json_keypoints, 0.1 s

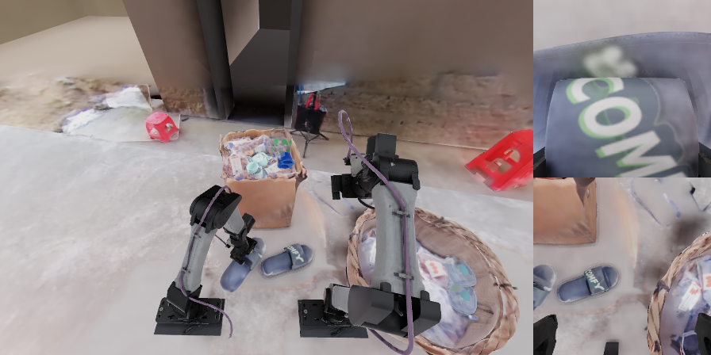R 278 -271 590, 49 0 -87, 2 -100 1, 90. L 250 77 123, -7 -15 -99, 84 -54 3, 67. Camera -125 -25 1107, 66 1 -75, 1 -100 -1
{"right": {"points": [218.5, -270.6, 694.3, 276.6, -216.0, 589.3, 278.5, -325.6, 590.4]}, "left": {"points": [257.7, 95.9, 241.6, 286.1, 53.7, 124.5, 212.9, 101.1, 122.1]}}

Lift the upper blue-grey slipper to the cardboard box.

{"left": {"points": [273.6, 116.3, 235.7, 294.3, 82.3, 120.0, 248.3, 93.9, 118.1]}}
